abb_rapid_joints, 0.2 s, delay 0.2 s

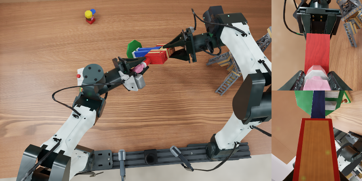R joints 4 108 90 -75 -73 38, 339 -75 232, -6 96 -27, -64 -24 -73, 31. L joints -22 74 29 40 43 47, 293 10 243, 44 -90 -7, -65 -26 -71, 20. Camera -4 50 883, 31 -1 -95, -7 -100 -1
T_ROB_R: MoveAbsJ [3.5,108.1,89.7,-74.5,-73.0,37.7], vmax, fine, tool0;
T_ROB_R: g_MoveTo 31.2;
T_ROB_L: MoveAbsJ [-21.6,73.6,29.4,40.1,43.3,47.0], vmax, fine, tool0;
T_ROB_L: g_MoveTo 20.5;

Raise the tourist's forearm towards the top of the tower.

T_ROB_R: MoveAbsJ [3.3,106.7,90.6,-75.9,-74.4,36.7], vmax, fine, tool0;
T_ROB_R: g_MoveTo 15.2;
T_ROB_L: MoveAbsJ [-21.7,73.3,29.1,39.8,43.2,46.5], vmax, fine, tool0;
T_ROB_L: g_MoveTo 6.4;
